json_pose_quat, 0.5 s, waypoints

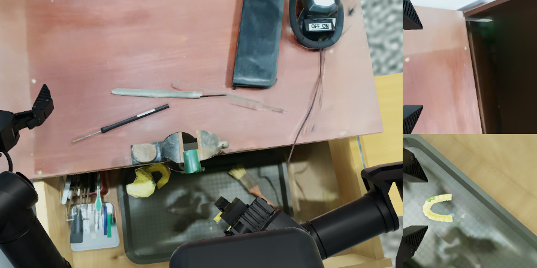R 132 -57 -123, 0 0 -100, 77 64 0, 69. L 476 354 112, 78 -19 -59, -25 -97 -2, 108. Camera 162 26 1009, 17 -2 -99, -15 -99 0
{"right": {"position": [0.132, -0.057, -0.123], "rotation": [0.000, -0.424, -0.906, 0.000], "gripper": 0.069}, "left": {"position": [0.476, 0.354, 0.112], "rotation": [0.050, 0.884, -0.117, 0.450], "gripper": 0.108}}

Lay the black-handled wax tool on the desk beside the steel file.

{"right": {"position": [0.133, -0.070, -0.069], "rotation": [-0.001, -0.423, -0.906, -0.001], "gripper": 0.070}}
